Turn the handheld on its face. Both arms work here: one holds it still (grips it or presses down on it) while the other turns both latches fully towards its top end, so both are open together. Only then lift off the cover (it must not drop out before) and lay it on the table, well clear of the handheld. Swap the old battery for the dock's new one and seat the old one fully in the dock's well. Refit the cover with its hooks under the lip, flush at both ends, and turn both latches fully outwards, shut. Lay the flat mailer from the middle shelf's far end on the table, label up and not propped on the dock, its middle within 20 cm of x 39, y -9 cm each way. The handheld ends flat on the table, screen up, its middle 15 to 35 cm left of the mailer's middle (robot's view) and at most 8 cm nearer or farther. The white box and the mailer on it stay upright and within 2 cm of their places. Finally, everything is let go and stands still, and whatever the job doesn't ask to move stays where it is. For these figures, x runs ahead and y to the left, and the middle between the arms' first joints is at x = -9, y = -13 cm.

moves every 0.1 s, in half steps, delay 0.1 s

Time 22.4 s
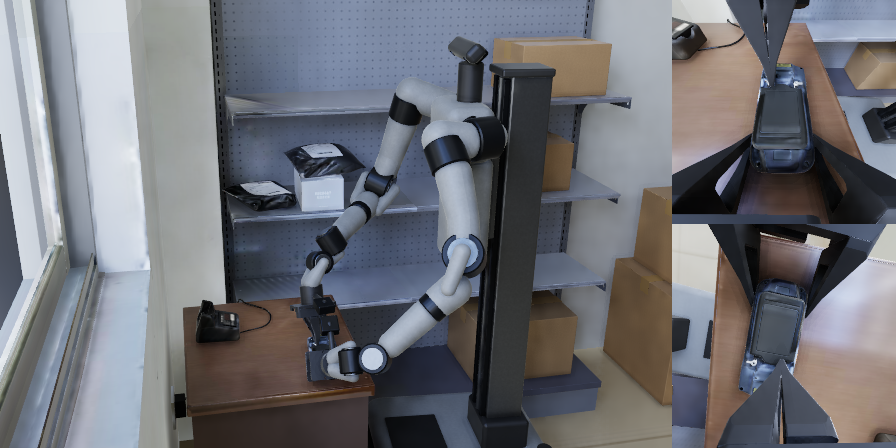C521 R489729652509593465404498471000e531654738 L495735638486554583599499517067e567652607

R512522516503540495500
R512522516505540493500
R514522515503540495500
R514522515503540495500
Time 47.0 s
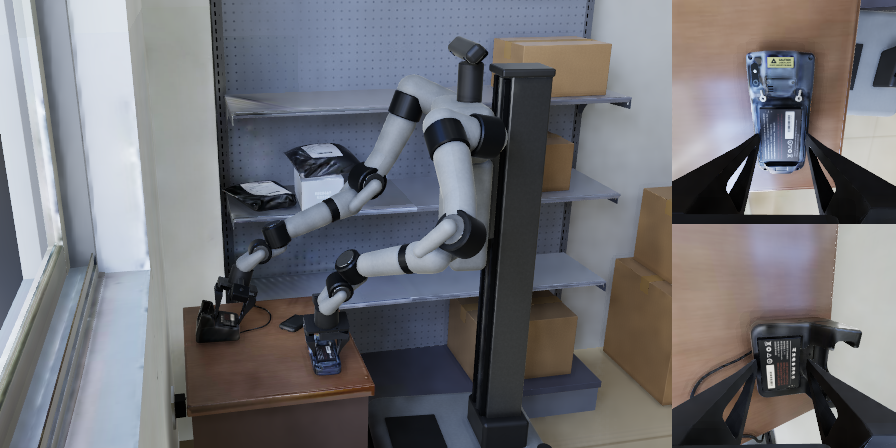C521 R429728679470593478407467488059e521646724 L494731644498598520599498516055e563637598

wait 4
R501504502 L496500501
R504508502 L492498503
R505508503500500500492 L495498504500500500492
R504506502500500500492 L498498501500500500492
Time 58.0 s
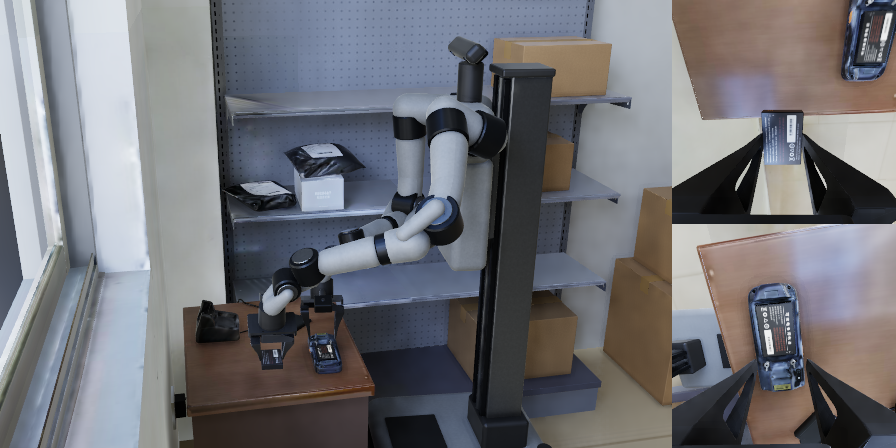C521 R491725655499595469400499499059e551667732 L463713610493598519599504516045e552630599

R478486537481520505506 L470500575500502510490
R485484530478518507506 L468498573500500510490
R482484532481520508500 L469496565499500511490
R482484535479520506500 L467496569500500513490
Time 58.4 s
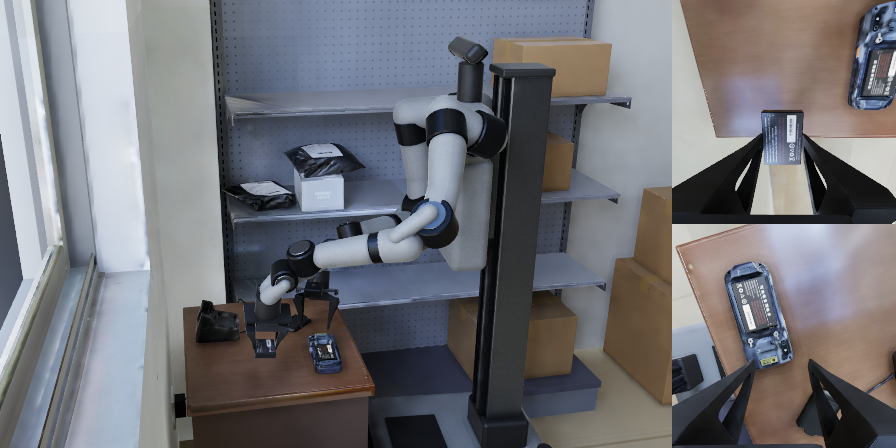C521 R486725666491591460401497514064e560670738 L458713624487598518598510515045e549633602

R480482533478520507500 L469496570500500513490
R479482534481520508500 L470496569499500511490
R482484532479520506505 L470498572500500510490
R476482537478522507505 L467498572500500513490
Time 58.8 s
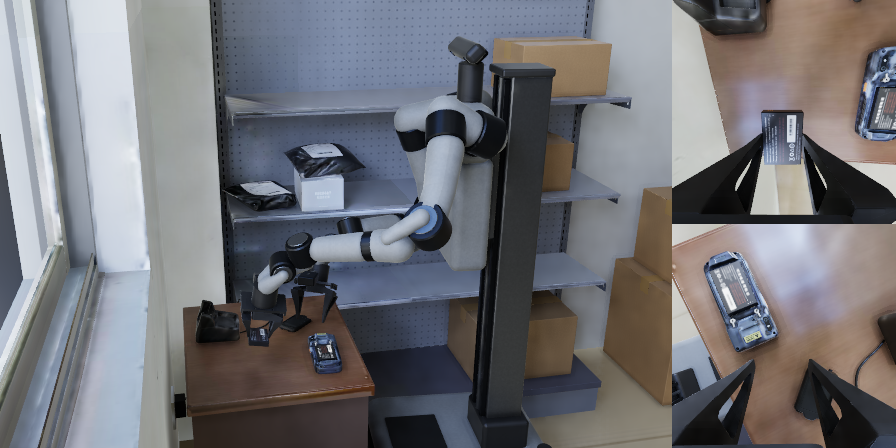C521 R483725676483585451404497528066e568672740 L453713637481597517597516515045e546636607

R477482536481522508500 L469498565499500511490
R479482532482520506500 L472500565500500510490
R476480531481520508500 L469498565499498511490
R470478536481522508500 L471498566499498511490
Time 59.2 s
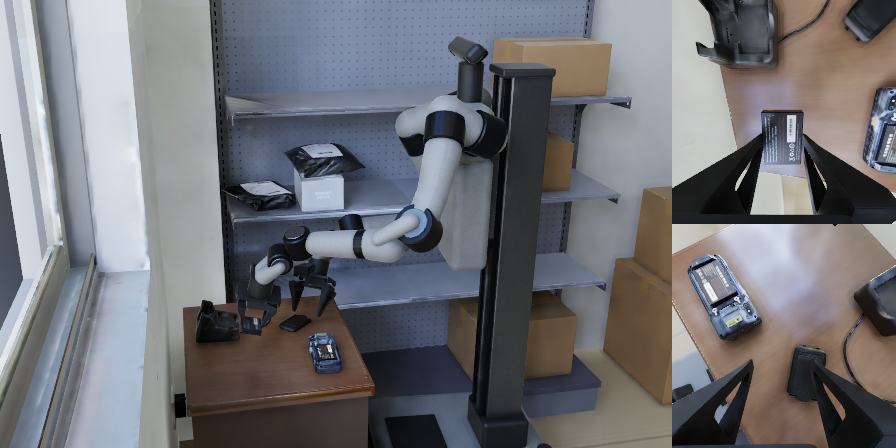C521 R479725686474580446409498541068e575673740 L448713650474595516596523515045e542639614

R475486530481520508505 L471498571500500510490
R478496527482520509505 L469498570500500510490e471504543
R480502526483518508500 L471498566499500511490
R485514510488512504500 L469494570499500511490
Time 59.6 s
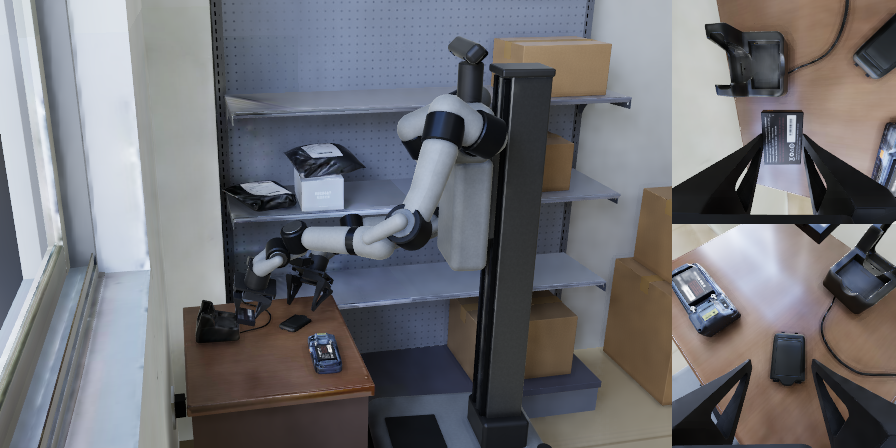C521 R476726694465573441415500552072e579674738 L443713664469594516595529514045e537642622

R486522498492506503500 L467496569499500511490
R487520493495504504500 L471498566500500510490
R485502497497504505500 L484498541501500507490
R484486492497504505500 L480506523
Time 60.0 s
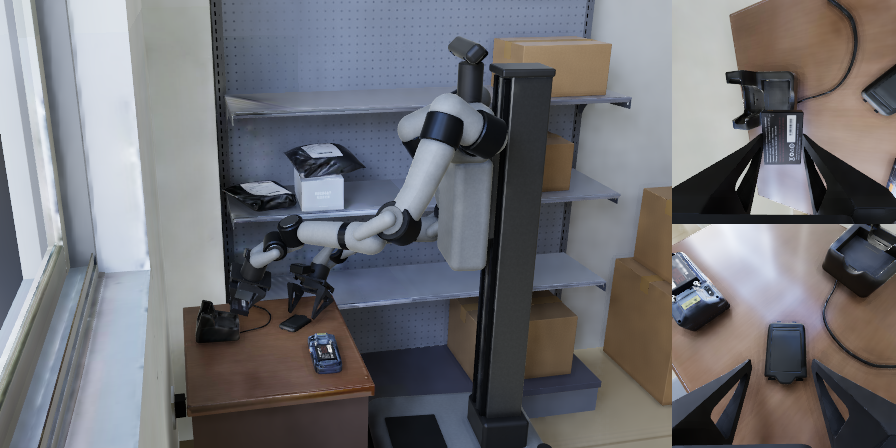C521 R476733695465573441415502553072e580674737 L438713676464592517593534514045e533643631

R483480491497504505500 L475516517
R484480492497504505500 L476520519500498503490
R484480492497504505500 L479504524502500506490
R484482492497504505500 L481504515
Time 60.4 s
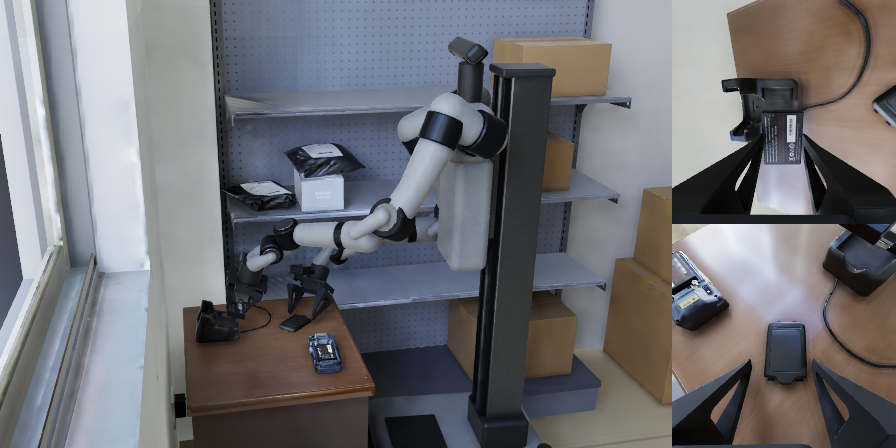C521 R476732695464572441416502554072e580674736 L435716678463592515593535514045e531643636

R489484493 L484510502
R493490495 L488514497
R498496497 L488508501
L485502507
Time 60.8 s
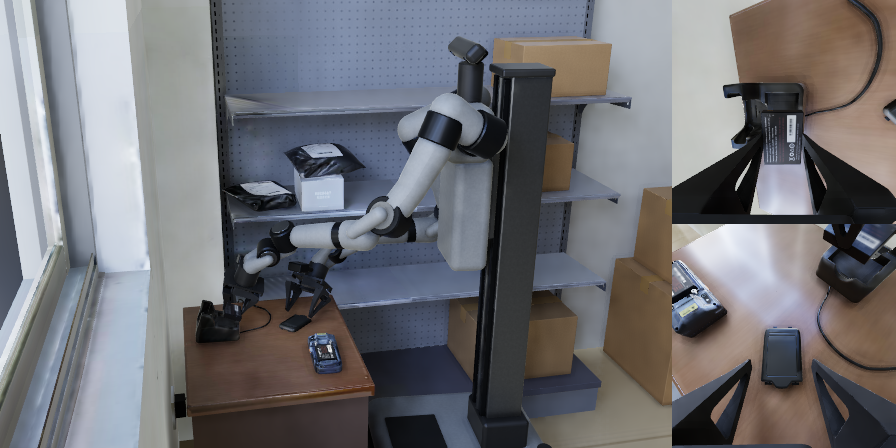C521 R474731695462571441417501555072e580674736 L433719678463592515593535515045e529642640

L485504504
L488506501
L490506503
L492502503
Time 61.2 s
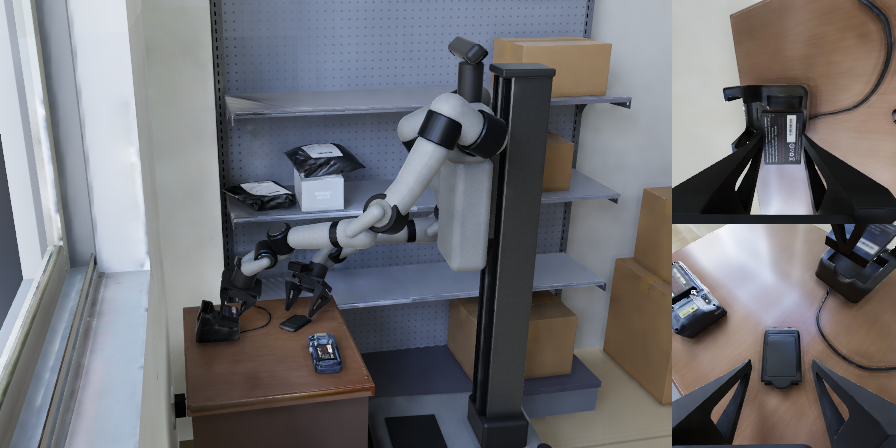C521 R474730695462571441417501555072e580674735 L431721678463592515593535515045e528641642

L494498502
L494496502
L494496502
L495496504
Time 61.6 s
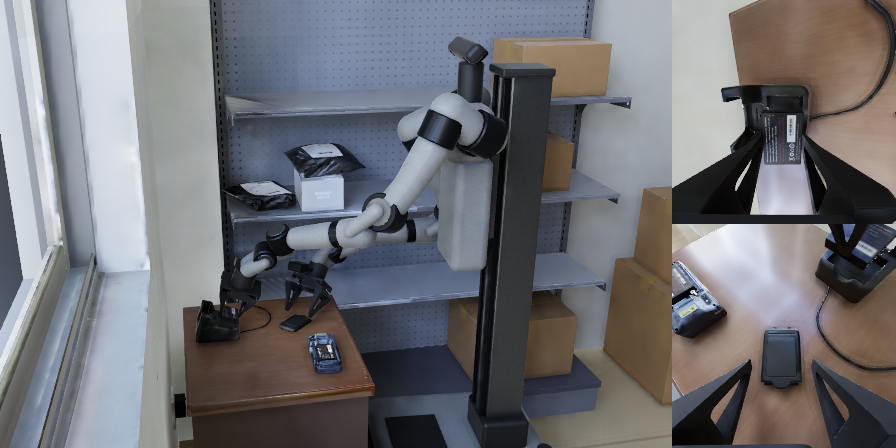C521 R474730695462571441417501555072e580674735 L431721678463592515593535515045e528641643

L496498501
hold
hold
hold
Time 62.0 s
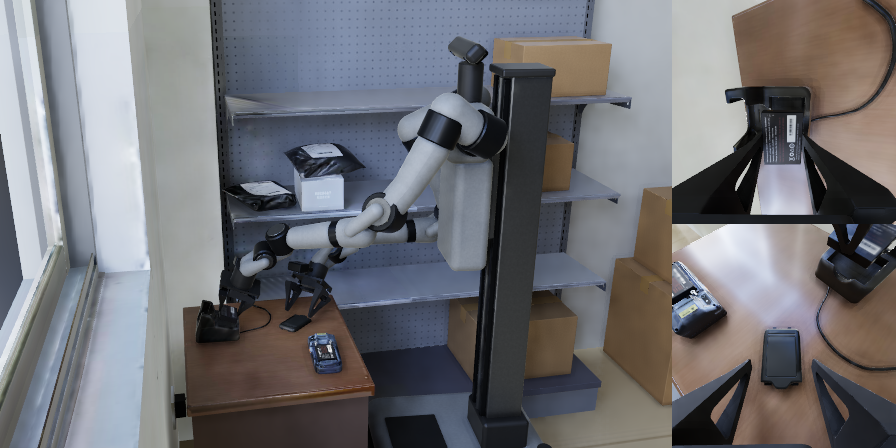C521 R474730695462571441417501555072e580674735 L431721678462591515592536515045e527641644

hold
R499508498 L500502510500500497490
R498516497 L499506521501498494490
R500518497 L498506520
R499512498 L497504515
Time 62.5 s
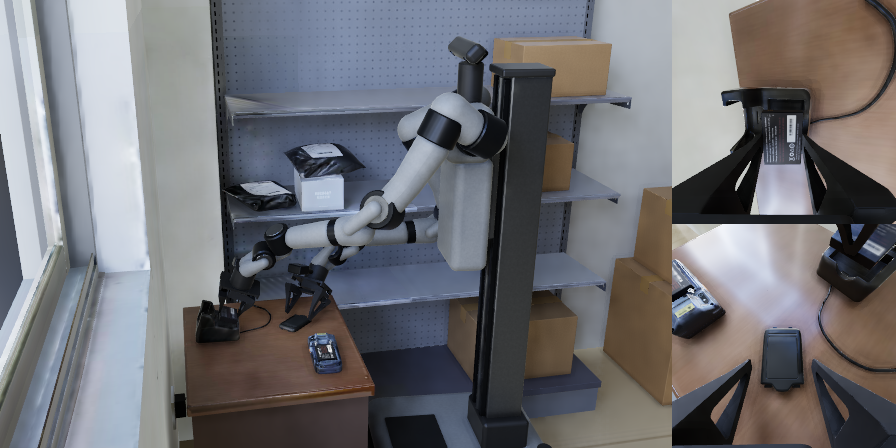C521 R474733694462571440417502555072e579674735 L430722681464592515593534516045e526640646

R497508500 L498508501
R498510501 L500512497
R500512503 L500510500
R498512504 L498508504
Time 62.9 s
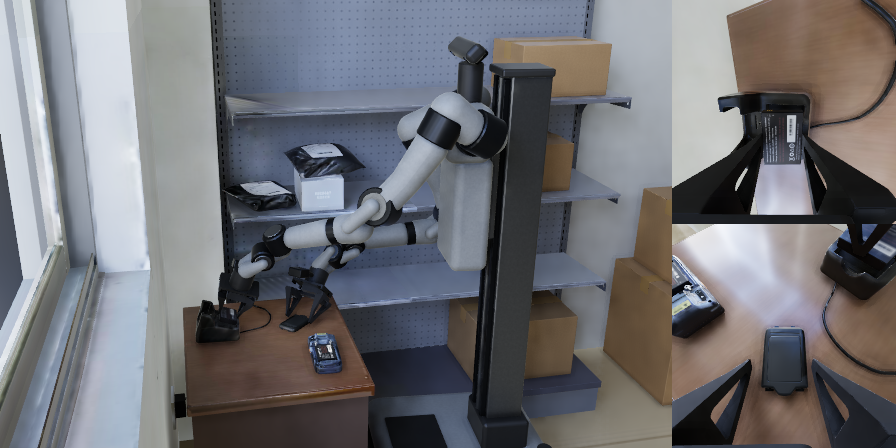C521 R475735693462570440417501555072e579674735 L430724680464592515593534516045e525639649

R497508502 L499510506
R497502502 L502510503
R497500502 L508512501
R497502502 L513514497
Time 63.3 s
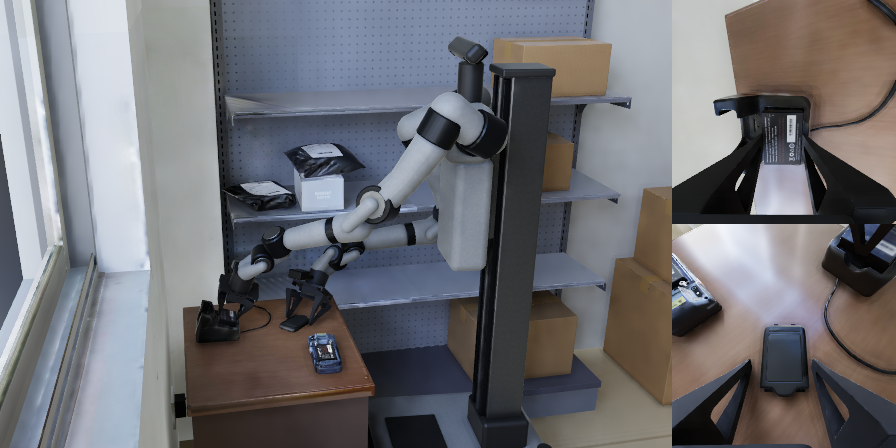C521 R474735694462570440417502555072e579674735 L429725681463592515593534516045e524639650

R497500502 L512514496
R497500502 L508514494
L504514492
L502514496
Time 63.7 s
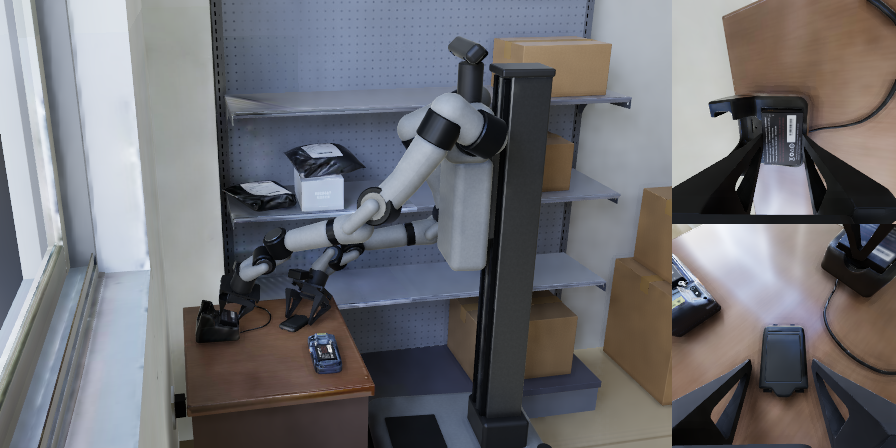C521 R474735694462570440417501555072e579674735 L430726680463592515593534515045e525639650

L503512500
L499504506
L499500506
L502500506
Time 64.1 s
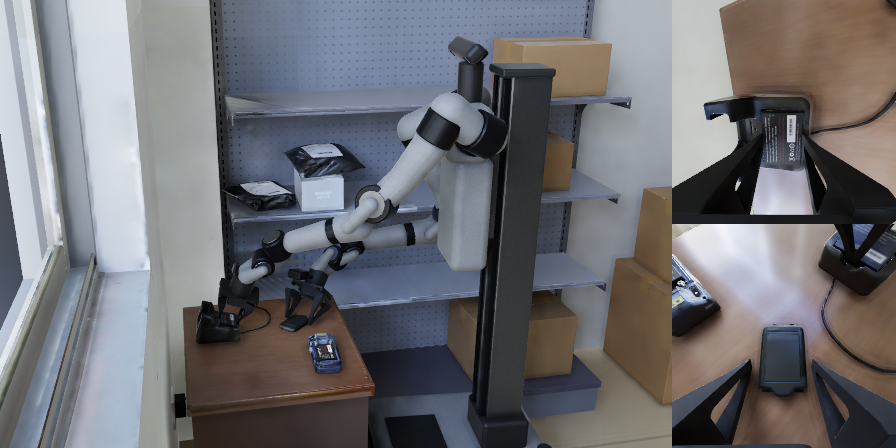C521 R474735694462570440417501555072e578674735 L430727680464592515593534516045e524638652

hold
hold
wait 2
R500500500500500500492 L501502502500500500514
R501500502500500500492 L501500502500500500514
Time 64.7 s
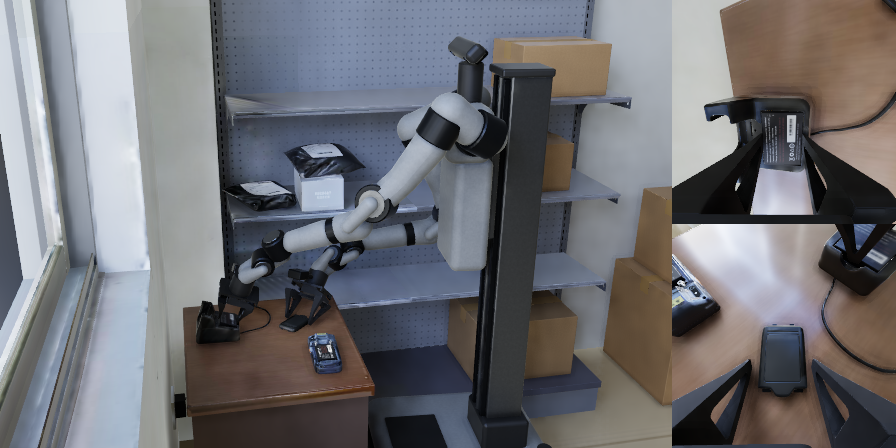C521 R474735694462570440417501555070e578674735 L430727681463592515593534516047e524638652

R501500502500500500486 L501500502502500499511
R500500500500500500491 L500502497
R502500499500500500495
hold
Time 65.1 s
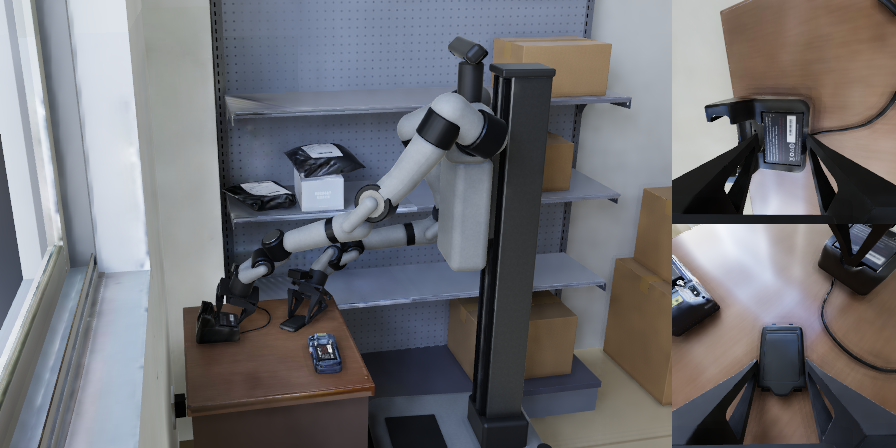C521 R474735694461571440417501555055e578674735 L429727681464592515593534516057e524638652

hold
hold
R500500500500500500492 L506488498
R500500500500500500492 L511476494
R500500500500500500485 L515458483
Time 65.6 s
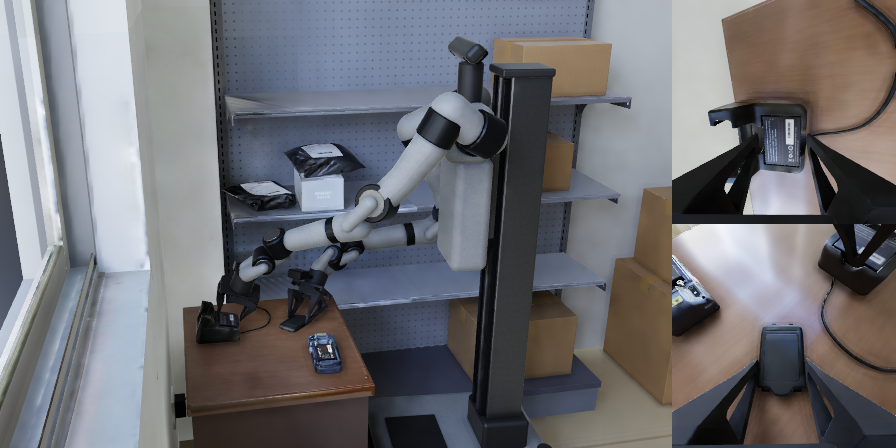C521 R474735694461571440417501555054e578674735 L431724685463591517593535514057e525639648

R500500500500500500492 L522452463
R500500500500500500492 L542472450506500495505
R500500500500500500492 L553492441515500493505
L558510432514500492500
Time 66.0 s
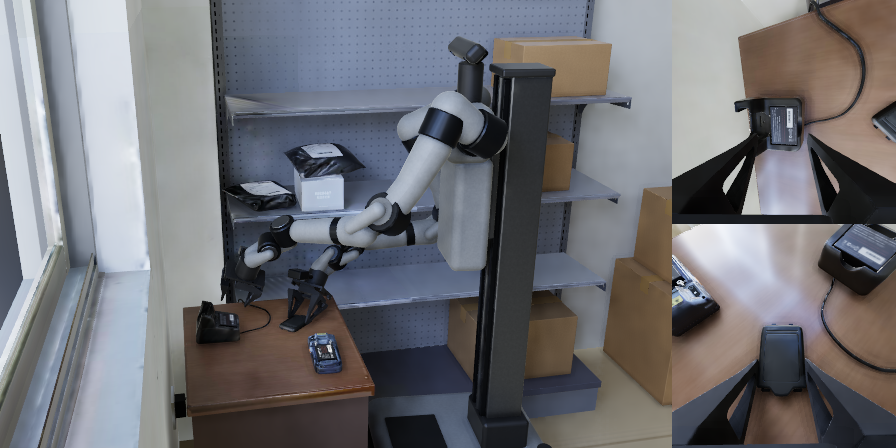C521 R474735694461571440417501555054e578674735 L435713679462590523592535516061e531641633

L563520431517500489505
L562514436521502491505
L554508440519502492500
L556512438518502491506
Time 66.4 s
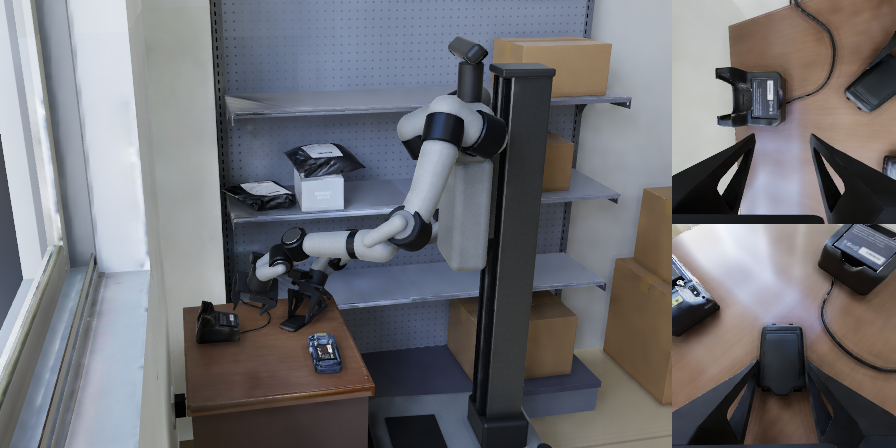C521 R474735694461571440417501555054e578674735 L446715667467588535594528518065e541642618

L561512442521504491506
L558510442519504492500
L559512439518502491505
L560510443521502491505
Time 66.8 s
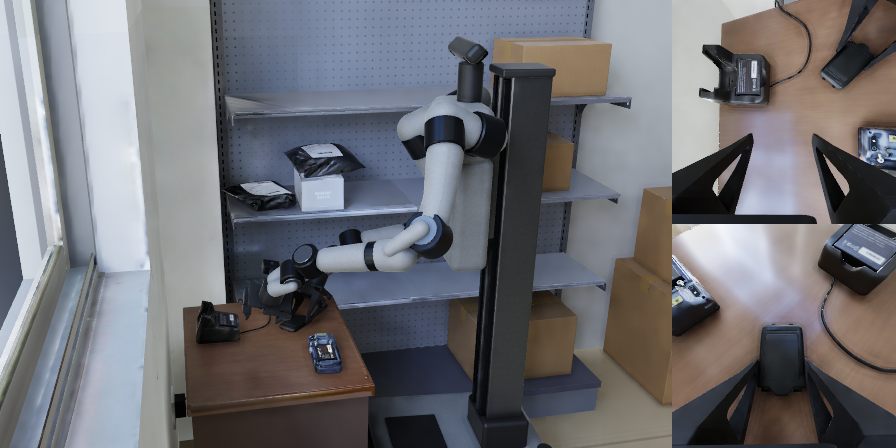C521 R474735694461571440417501555054e578674735 L456716656472583548596521519072e551641608

L559508446519502492500
L560510443518502491505
L558510444521504491505
L557510440519504492500
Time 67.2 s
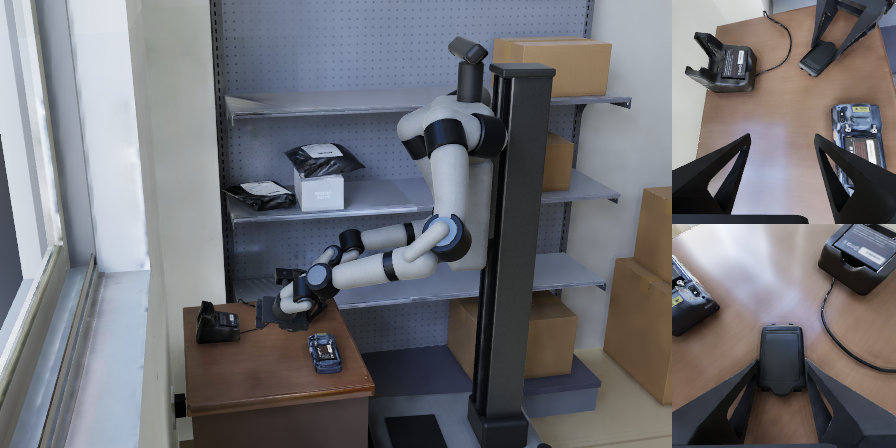C521 R474735694461571440417501555054e578674735 L466715647476575562597515518078e558640601

L541514458509500493500
L542512462512500493505
L546502459521502494505
L555504447519502492500
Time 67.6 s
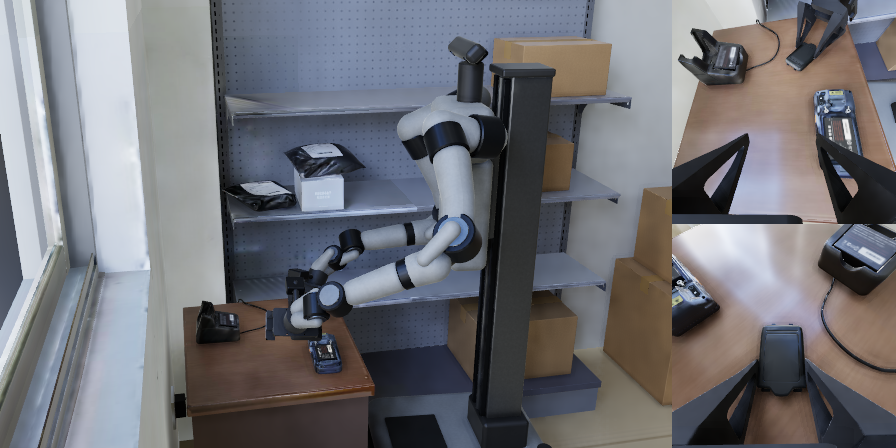C521 R474735694461571440417501555054e578674735 L474716639480568571598511518082e563639599

L562514436517502489506
L559508446521504491506
L555506447521502494500
L552516459516502495500
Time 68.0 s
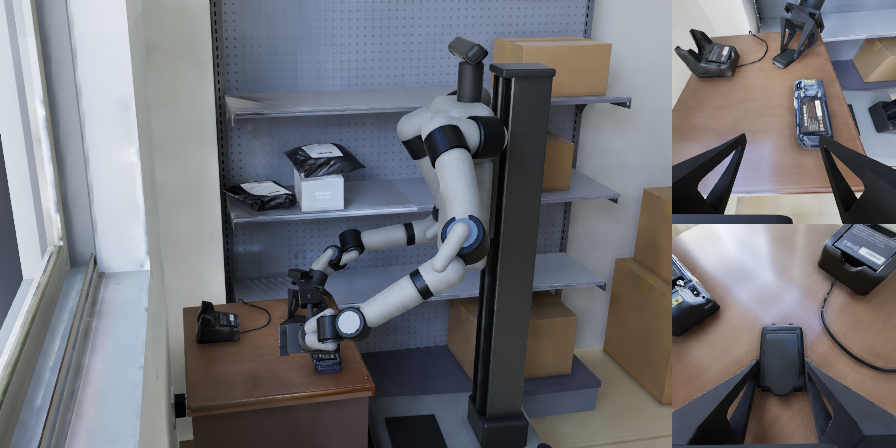C521 R474735694461571440417501555054e578674735 L485717627484559579599504517087e566640598

L547524473513502495500
L540524484511500494500
L523514497509500498500
L516514500
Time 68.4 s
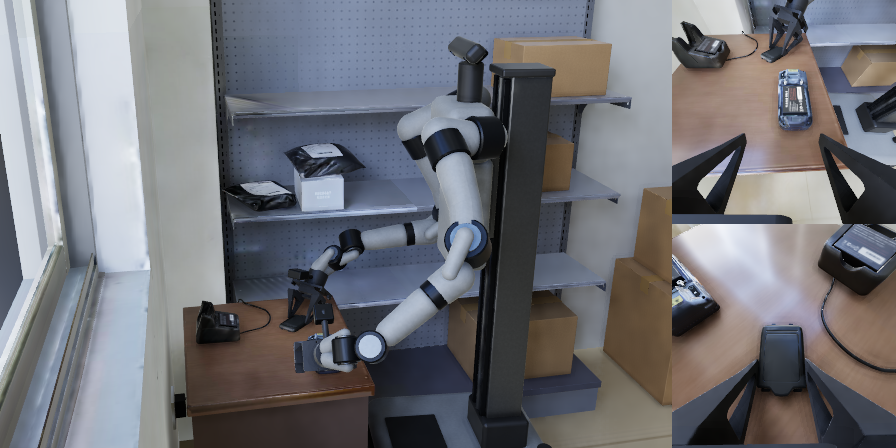C521 R474735694461571440417501555054e578674735 L493721622487554583599500515087e567643599

L513514500
L515516503
L514516502
L513514500
